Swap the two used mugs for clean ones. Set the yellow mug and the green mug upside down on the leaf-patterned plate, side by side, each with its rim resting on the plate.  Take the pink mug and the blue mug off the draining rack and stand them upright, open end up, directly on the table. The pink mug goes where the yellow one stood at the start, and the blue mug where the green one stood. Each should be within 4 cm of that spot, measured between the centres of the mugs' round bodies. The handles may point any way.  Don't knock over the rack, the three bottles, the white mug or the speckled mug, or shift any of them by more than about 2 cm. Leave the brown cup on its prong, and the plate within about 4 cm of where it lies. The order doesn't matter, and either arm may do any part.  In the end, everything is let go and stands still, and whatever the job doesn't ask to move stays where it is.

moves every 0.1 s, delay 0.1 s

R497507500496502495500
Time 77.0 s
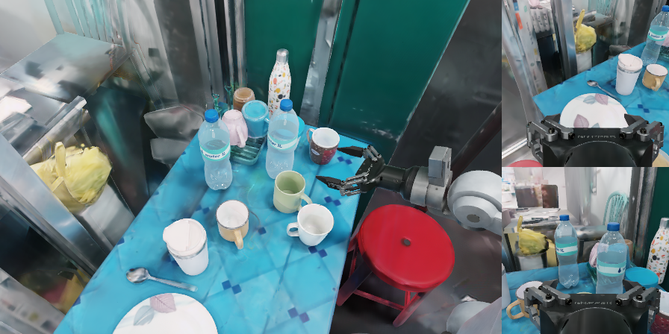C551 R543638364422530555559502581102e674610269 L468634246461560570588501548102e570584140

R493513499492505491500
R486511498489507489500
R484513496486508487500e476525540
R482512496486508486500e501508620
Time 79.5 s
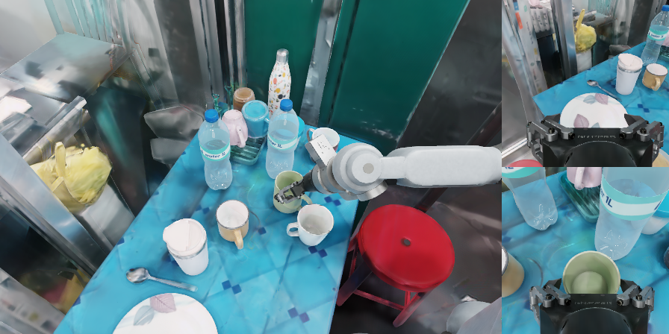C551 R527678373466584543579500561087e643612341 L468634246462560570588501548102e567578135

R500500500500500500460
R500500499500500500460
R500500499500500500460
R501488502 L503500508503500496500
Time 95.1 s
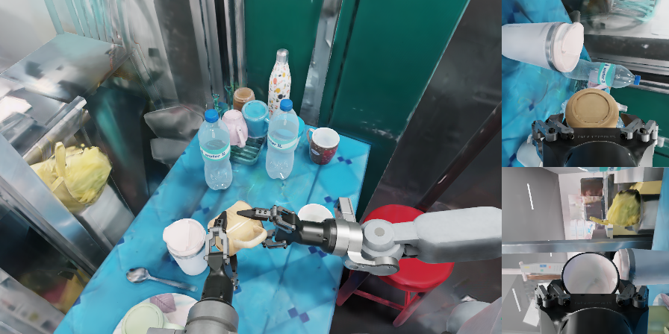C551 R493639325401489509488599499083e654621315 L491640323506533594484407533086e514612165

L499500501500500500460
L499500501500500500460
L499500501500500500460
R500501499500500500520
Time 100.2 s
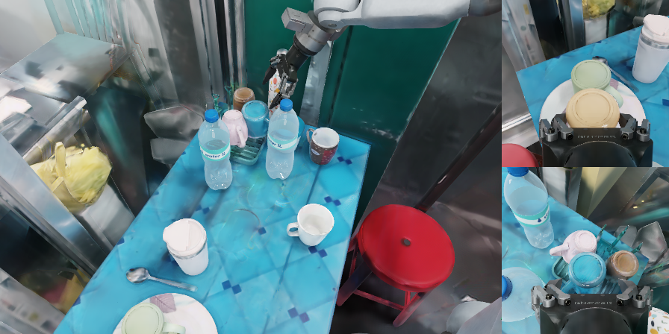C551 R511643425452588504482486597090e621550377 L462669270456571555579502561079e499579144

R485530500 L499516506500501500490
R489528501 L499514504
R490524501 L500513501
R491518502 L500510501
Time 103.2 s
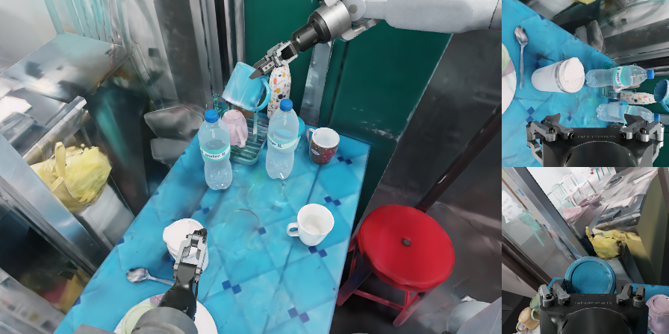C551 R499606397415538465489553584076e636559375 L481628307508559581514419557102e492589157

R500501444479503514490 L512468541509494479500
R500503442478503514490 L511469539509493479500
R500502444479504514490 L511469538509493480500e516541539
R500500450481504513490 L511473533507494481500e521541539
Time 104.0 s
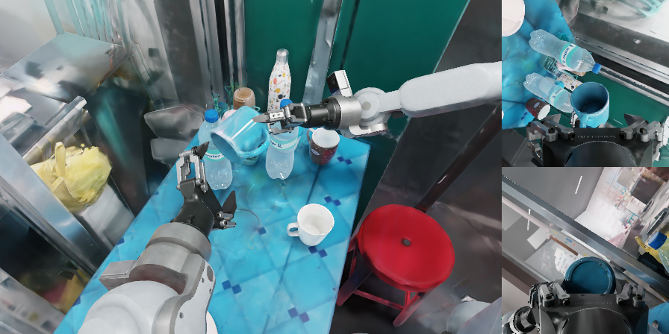C551 R498607361406488469473583549076e647575368 L490604334517531593461415535102e499614181

R500494493498500503490 L498498503
R499493501 L497501500
R500495500 L498501500
R500495499
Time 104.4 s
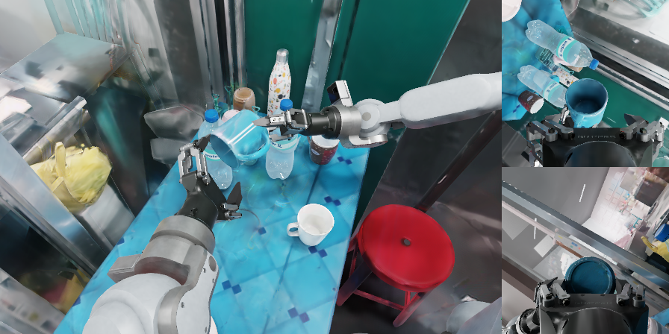C551 R498606358406482471470585544076e647579366 L491602337518528594455417533102e505619187

R500495499
R499496500
R500497500
R500498500
hold
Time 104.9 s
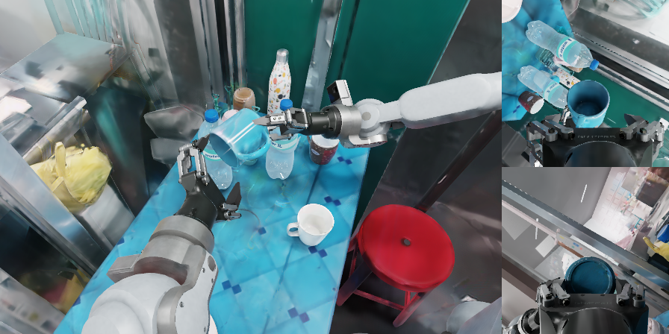C551 R498605357406481471469584544076e647579366 L491602337518528594455417533102e505620188

hold
L502506509499499501500
L504511519498497502500
L508511526e515515531
L509509528e517516535
L507508525
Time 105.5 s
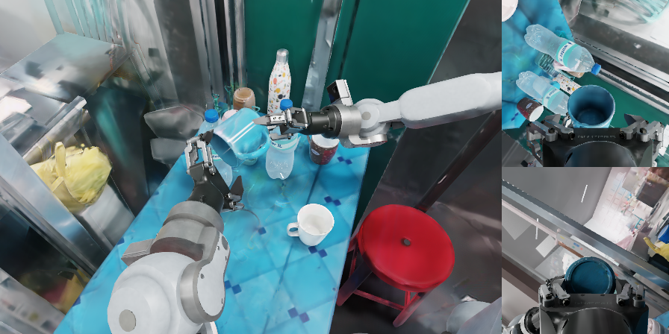C551 R498605357406481471469584544076e647579366 L492606345514530594456417533102e507623195

L505507521
L505505517
L505505515e506504516
L503503508500500500460e506504511
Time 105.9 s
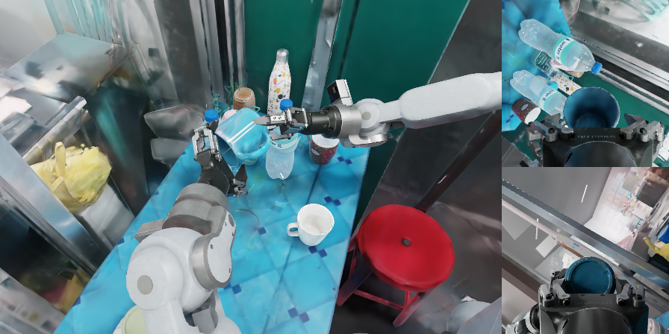C551 R498605357406481471469584544076e647579366 L493608353514530594455417533102e509625203

L503501503500501500460
L502500501500501500460
L501499500500500500460
L501500500500500500460
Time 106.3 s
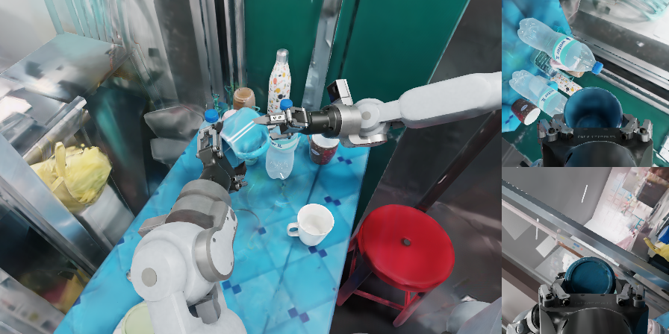C551 R498605358406481471469584544076e647579366 L494609354515530594456417534083e511625205

L502500500500500499460
R500501500500500500527
R500501499500500500527
R500501500500500500523
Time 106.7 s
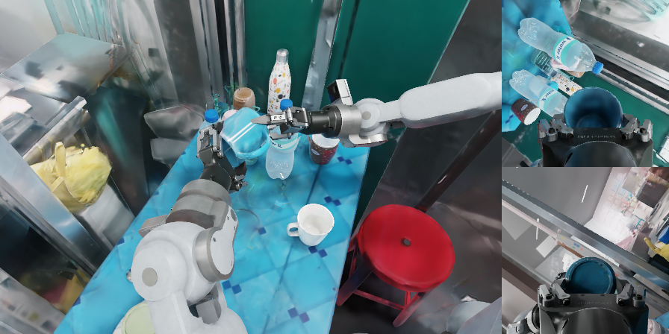C551 R498604358406480471469584544086e647579366 L494609354515531594455417534083e511626205

R500503500500500499508 L500497501
R500503500 L500497501
R500503500 L500498501
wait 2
R516505505 L495499499500501502490
R532507510 L490499498499502504490
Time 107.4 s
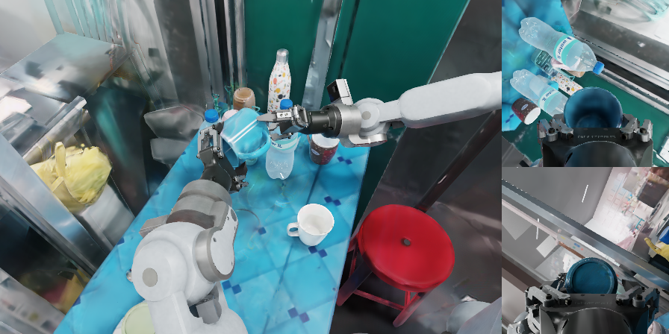C551 R499604358406480471469584544101e649578366 L494609354515530594455417534083e510625206

R531507519500503493500 L490504501497504509490
R522503523501506487500 L494507505496506513490
R505492526502509484500 L500513509495508517490
R492489527502510481500 L501517511494510520490e480490514
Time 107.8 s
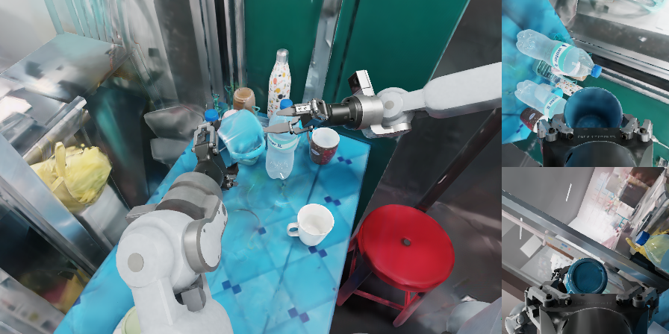C551 R509608366403494477484587546101e658570365 L491610356517536592470413540083e504623208

R484486528502509481500 L505522513493511521490
R481487531502509481500 L506524515494510522490
R479491534502509481500e488499506 L512528516493511522490
R477494534503509481500e479504510 L514530516493511522490
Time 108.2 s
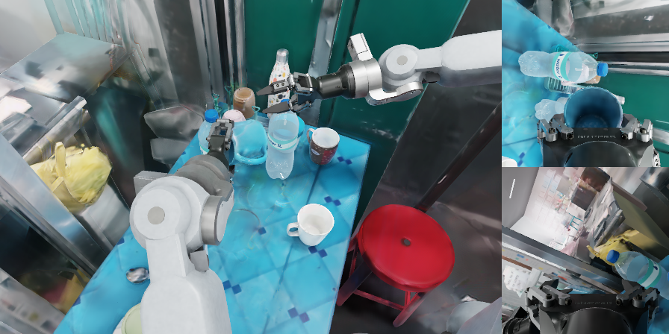C551 R504607378403522490515587548101e661563365 L493617361517547586501412548083e497619214

R477501534502510481500 L518531516493511522490
R477506534502510480500 L521534515493511522490
R480514532502510480500 L524535514493512522490
R481518530503510481500 L525535513493512522490e488487521
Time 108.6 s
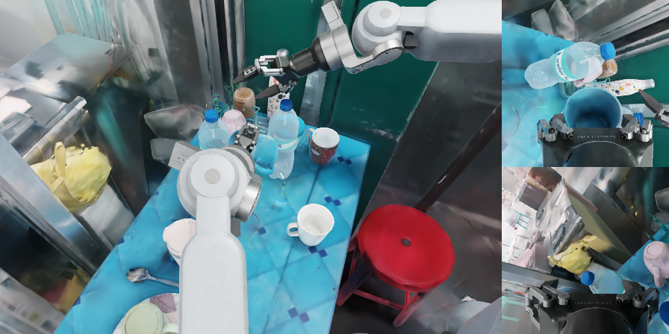C551 R496611392414552505548575546101e649564370 L500630367512561579536424553083e493616222

R486528527502510480500 L527535511494511522490e487486521
R487531524501510480500 L526536509494511523490
R491536522502510479500 L527538507493511523490
R493538519502510479500e444508500 L527537506493511523490
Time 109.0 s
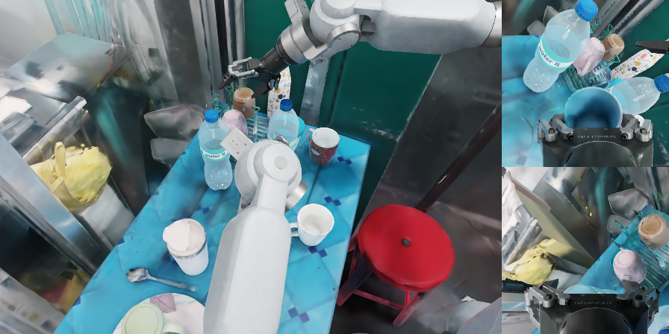C551 R491622404436574518574555539101e630565375 L511644372503570572567445550083e489611231

R496540515501510479500e444510496 L523536503493511522490e496486528
R497540512501510480500 L520536502493511522490e495483529
R499534510501510482500 L510531501494509522490
R500529508501509483500 L509529500494508519490
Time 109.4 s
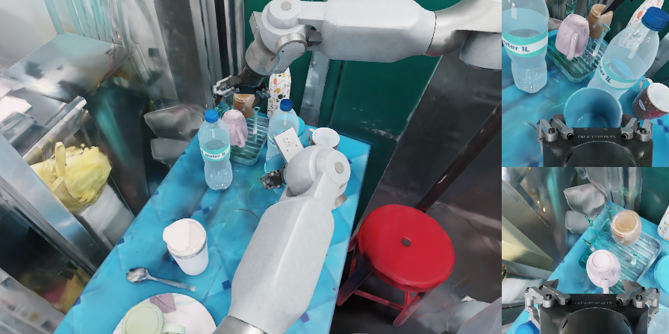C551 R490640411468590529593524527101e604567373 L523659374489576565589479540083e490606244

R500521506501508486500 L503525500495507517490e500487521
R500517505501507487500 L499521500496506515490e497484520
R500508503501504493500 L495511500498503509490
R499502501 L495504500500500503490
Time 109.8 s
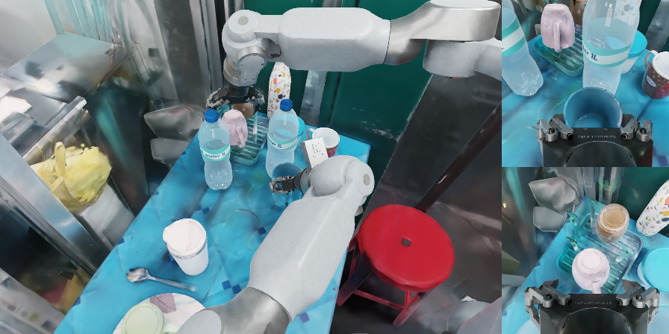C551 R490648413489594532598505518101e588568369 L526669374480576561595500531083e491603252

R501500502 L495499501
L495499501
L495499500
L496499500
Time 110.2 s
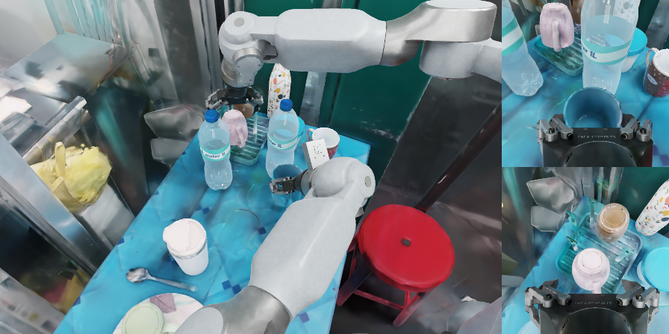C551 R490649413490594533598504517101e586567368 L525669374479576561595501531083e491602253

L497499500
hold
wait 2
R500511505 L501505500
R500522509502501500500 L502510500
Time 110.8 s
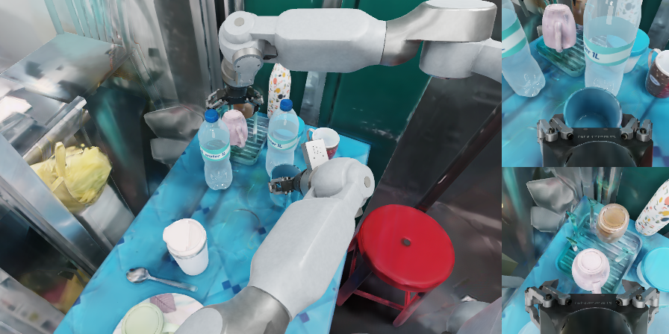C551 R490649413490594533598505517101e586568368 L524669374478576562595502531083e491602252

R502532511 L503515499
R500535509 L503516499e498496504
R500530509 L502514499e497494505
R501525508 L500511500
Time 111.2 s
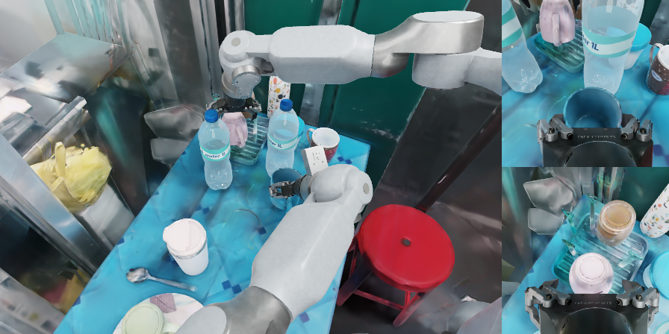C551 R489660418490593535599505516101e582571365 L525674374478576562595502532083e491602253

R500520506 L501509500
R501517505 L501508500
R501510503500500499460 L502506500500501499520
R501504501500500499460 L502504499500501499520
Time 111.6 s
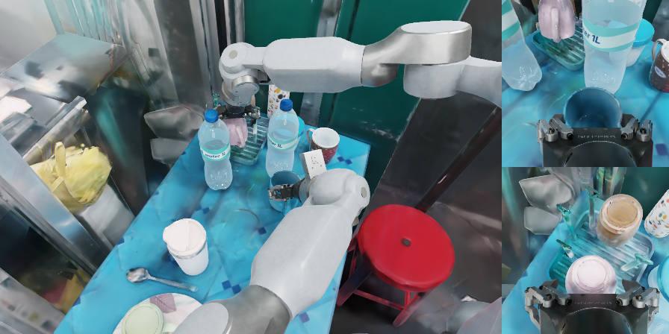C551 R489667420490593535599504516096e579573362 L525677375479576562595501531084e491602254

R500501499500499500460 L500502499499500500518
R500501499500499500460 L500503498499500500507
R500501499500499500460 L501502499
R499501499500500500460 L501503499
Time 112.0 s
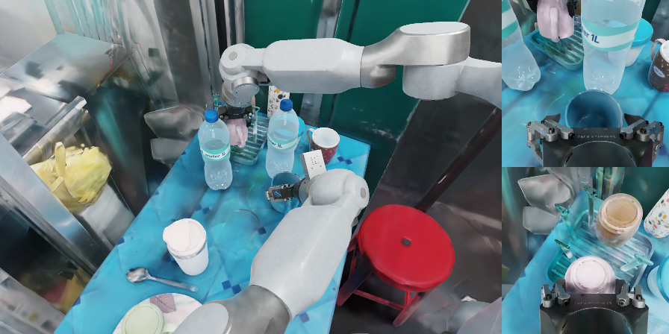C551 R489667421491593535599504516070e578574362 L525677375479576562595501531102e491602254

R499501499500500500460 L500502499
L500502499
R500488499 L503489492
R500476499 L505477486
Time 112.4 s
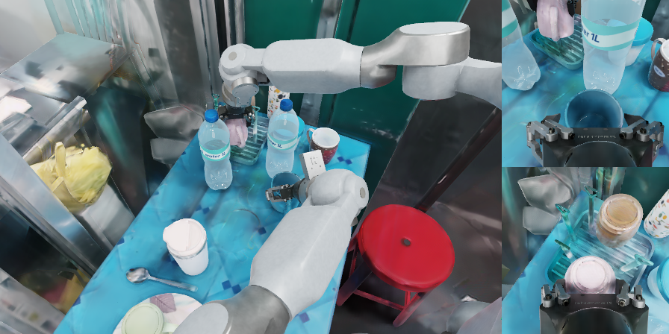C551 R490667420491593535599503516070e579573362 L525677374479576561595501531102e490602253

R498457501 L506468485504500494500
R496446502 L505467484508499488500
R496437500499501504490 L499472482510498483500
R498432498497501507490 L501475482511498480500
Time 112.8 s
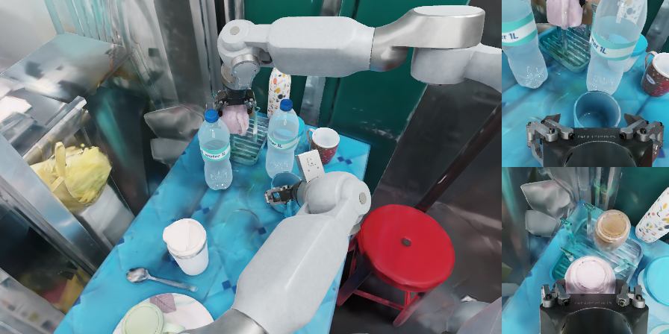C551 R490652419491594534599503516070e584568366 L525666367486574566594489532102e484601243

R502441491492503514490 L495475480512498480500
R505452483488505521490 L495473478512498480500
R511463473487506523490 L491472475512497480500
R512468466486505522490 L491470475512497480500
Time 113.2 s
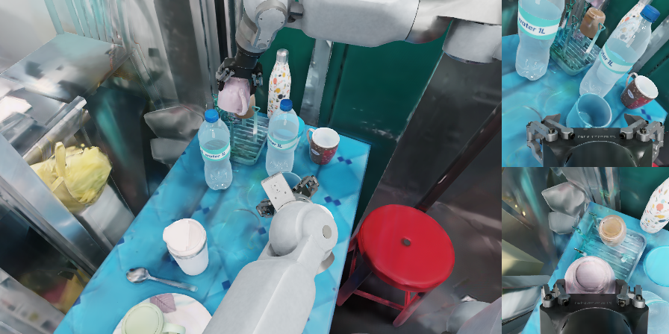C551 R491632415476594524597522510070e597563373 L523658360502565576587461531102e476600223

R512474455486504522490e563531497 L489471473511497480500e498495440
R514478451487505523490e562539489 L489470474512498480500e502494443
R515486442486505523490 L487470473512497480500
R516490438486505522490 L484471472511497480500
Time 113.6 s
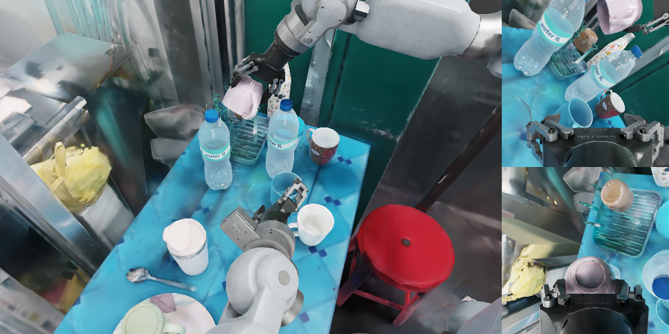C551 R497622396445583507582556491070e626576371 L518644349518545587566429523102e474597197

R516496435486505522490e560536469 L486471472511497480500
R517500434486505521490e557540460 L484472472511497481500
R516504432485505521490 L486473473511497481500
R516504433486505521490 L485474474511497481500e510490469
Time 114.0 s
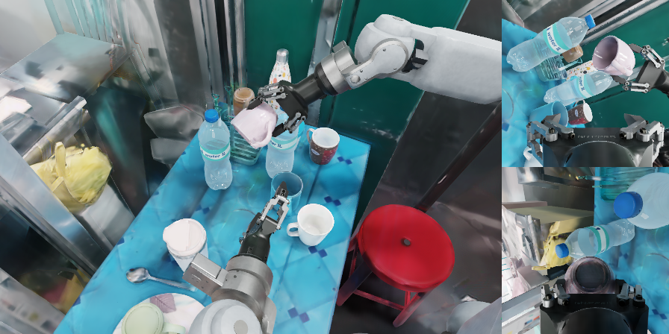C551 R502621371421561498559575472070e650588359 L512631337525523594541410512102e475590180

R515505439487504519490e544524453 L487479477509497483500e510494475
R514504444487503517490e535530448 L487483479508497485500
R510497457489504516490 L491484483507498487500
R510496465490504513490 L492488485506499489500
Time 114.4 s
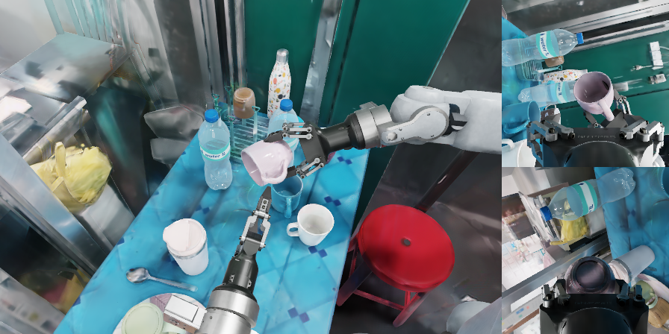C551 R507622348407537495535582454070e667597342 L508621328525503597517402499102e478587170

R505496482495502508490e510513473 L495493492503499494500
R502498494e502511483 L497501497
R499496502
R499497502
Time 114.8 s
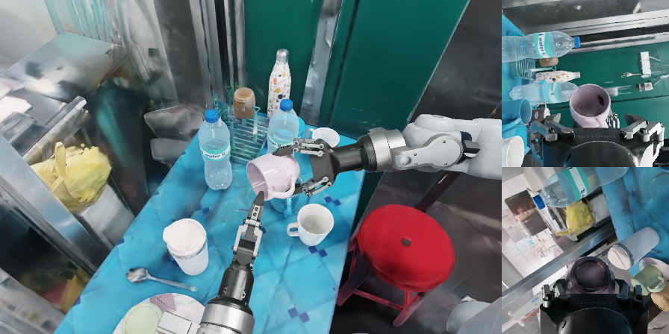C551 R509621341404528495526581448070e672601333 L506619325524498597510401496102e479586168

R499497501
R500497501
R500498501
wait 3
L501500511500499501500
L502499522500498503500
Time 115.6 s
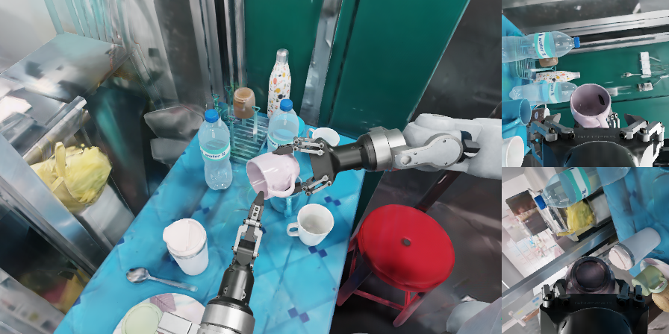C551 R509621342404527495526582448070e672601332 L506619326523498597510401496102e479587169

Re497513485 L505497529
Re496517480 L505498529
L505500525
L504500521
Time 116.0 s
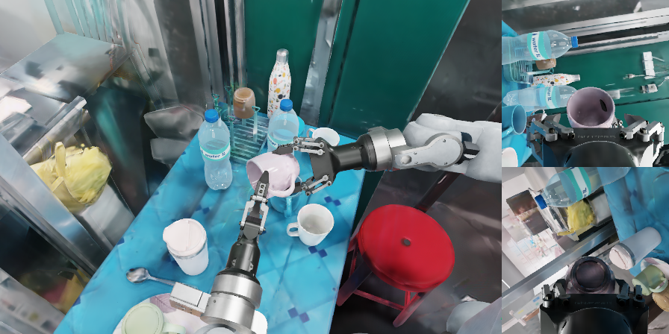C551 R509621342404527495525582448070e671604328 L508618337522498598512401496102e480594176

Re494515482 L503501517e506515513
Re493519477 L503501515e506514511
L501501508500500500460
L500501503500500500460
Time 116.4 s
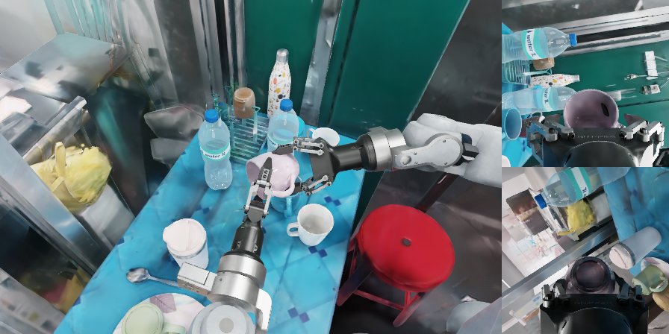C551 R509621342404527495525582448070e670608324 L510618343522498598512401496098e482599181

L499501501500500500460
L500499501501500500460
L500499501501500500460
L500499501500500500460
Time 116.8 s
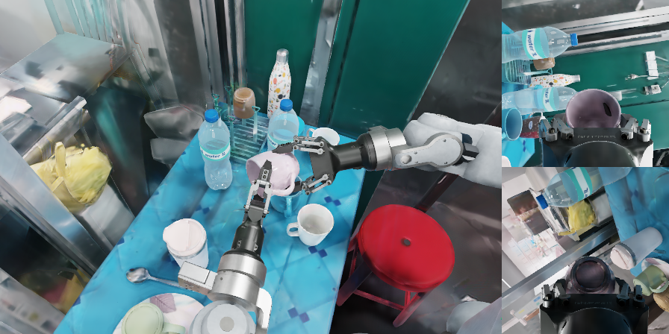C551 R509620342404527496525582449070e670608323 L510618343522499598512401496080e482599181

R500501499499500499533
R500501499500500499533
R500500500500500500529
R500500501500500500511
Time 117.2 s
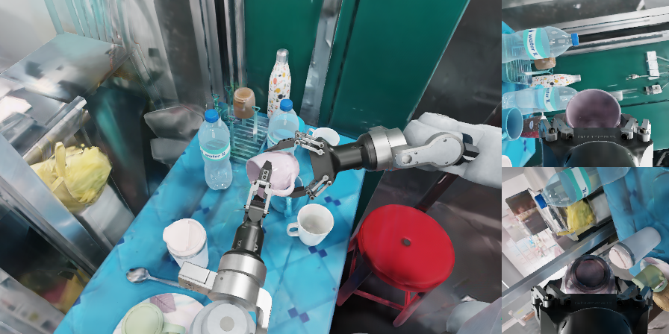C551 R509620341404527495526582449095e669609323 L510619343522499598512401496080e482599181

hold
hold
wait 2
R510497501 L494502500499500501490
R521494502 L488505500498499503490
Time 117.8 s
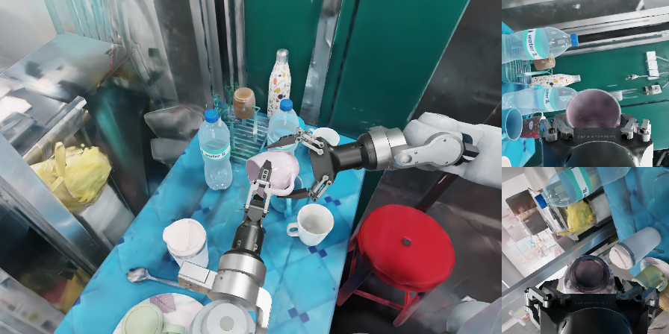C551 R510620342404527495526582448101e670608322 L509619344522499598512401496080e481599181

R530491502e524489480 L487509500494498508490
R534491501e525490473 L489510501490498511490
R531491504507498498500 L492509503488498514490
R527493506513495495500 L493512504487497517490
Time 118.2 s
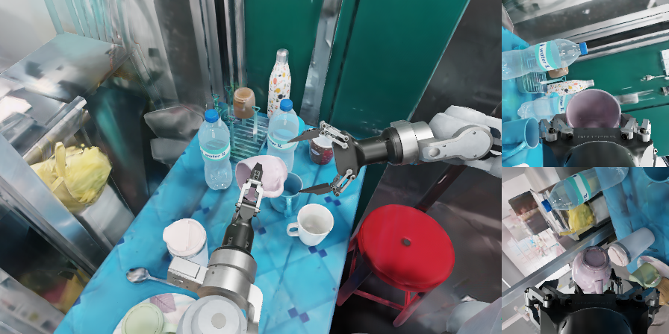C551 R521617343404528495527582450101e679603317 L504623344518512598525403508080e479596181

R522493509516494494500e513484502 L492516505485496519490
R519494511516494494500e508490499 L491519506484497519490
R517493514515495496500 L491520508485497519490e498509523
R516494515515495495500 L491524508484497519490e501514527
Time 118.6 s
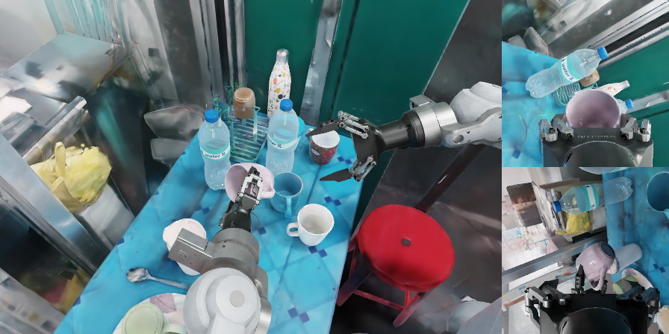C551 R529615346407536494536588468101e684597318 L499630346507535593546416528080e475594185

R516495515515495494500 L491526508484496518490
R515494516516494495500 L489526509485496519490
R514495516516494495500 L490533507484497519490
R514496517515495494500 L489535506483496519490
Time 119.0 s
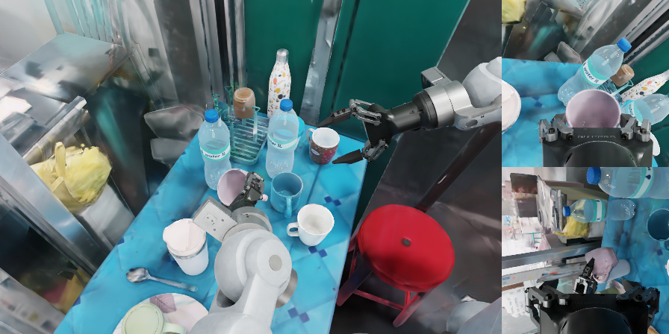C551 R536612353410544495544590494101e688589322 L494642349486557581566444550080e476600201

R514496516514495495500 L490536505483496519490
R513496514513495496500 L491536505483496519490e516517545
R512497513512496496500e508478508 L491536503484496518490e520517541
R511497512511497496500e509474509 L493535501486496516490
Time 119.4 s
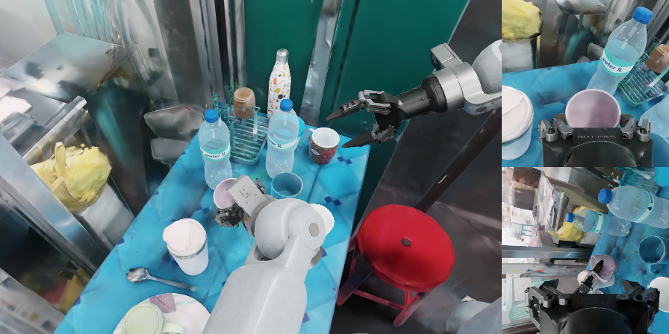C551 R542610359414550498550586515101e690584325 L490656352465568565574477564080e480605219

R510498509509497496500 L495531499487497514490
R509497506508496497500 L495526499489497513490
R505498503505498498500 L495515499494498508490
R502500501e503490503 L497507498497499503490
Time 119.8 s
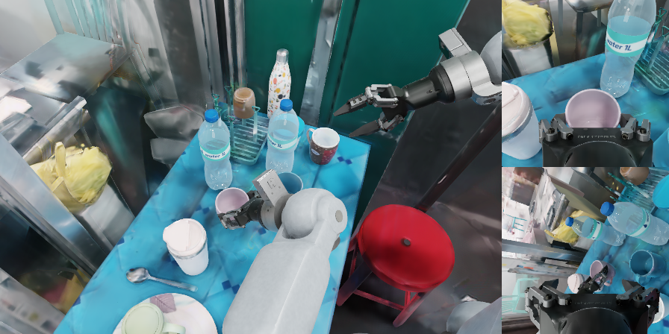C551 R545609363416554501553581527101e692578327 L489666353450569553573501568080e486608231

Re503490503 L496501498
L498500499
L498501499
L498501499
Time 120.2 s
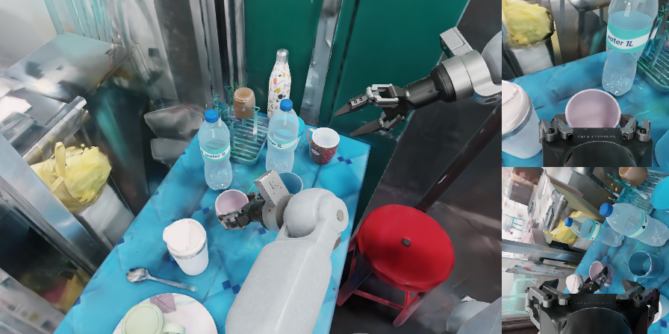C551 R546609363416555502553580528101e692576327 L489667352449569551572503569080e487609232

hold
hold
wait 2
L500506499
L500512499
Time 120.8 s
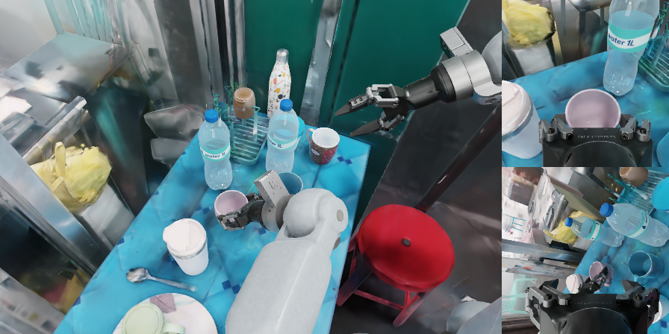C551 R546609363416555502553580528101e692576327 L488667352448569551572503569080e487609232

L501518498
L502520498
L501517498
L501514499
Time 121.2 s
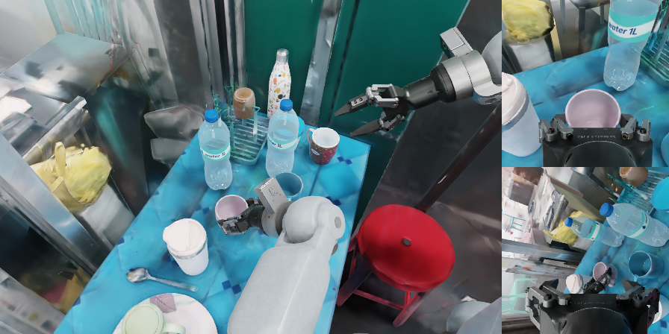C551 R546609363416555502553580528101e692576327 L488673352448569551573504569080e488610232

L500512499
L501511499e506506496
L501507499500500499524e505505496
L501504499500500499524
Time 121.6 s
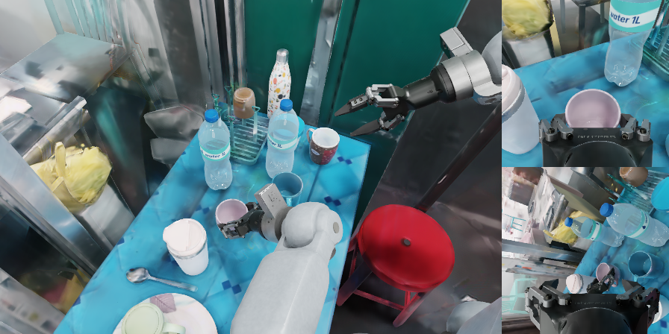C551 R546609363416555502553580528101e692576327 L488677352448568551572504569080e489611232

L501503498500500499520
L501503498499500499507
L500503497
L500503498
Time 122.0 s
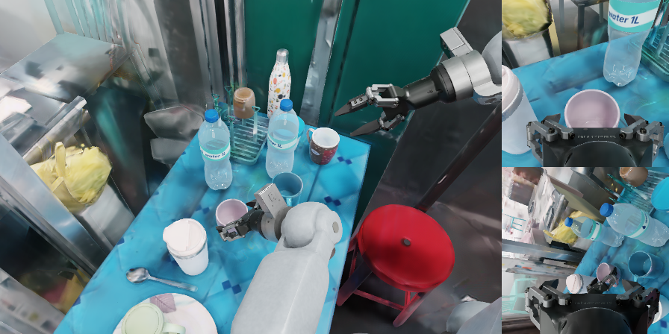C551 R546609363416555502553580528101e692576327 L488677352449569551573503568102e490611231

L500502498
L500502498
L505490493
L511478489
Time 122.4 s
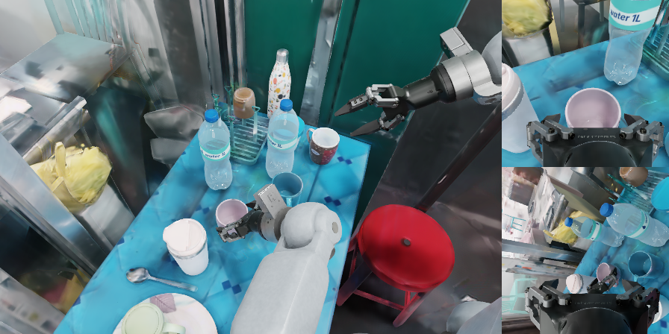C551 R546609363416555502553580528101e692576327 L488677351448569551572504569102e489611231

L518466487501503500500
L521461485502505500500
L521460484502506500500e499503479
L522461486502508500500e501505478
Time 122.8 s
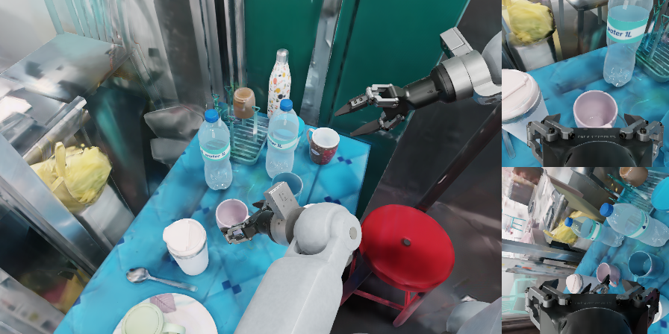C551 R546609363416555502553580528101e692576327 L494665345450569552575504566102e487610226

L518466487502507500500
L514469488502506500500
L510482494502504500500
L504492499
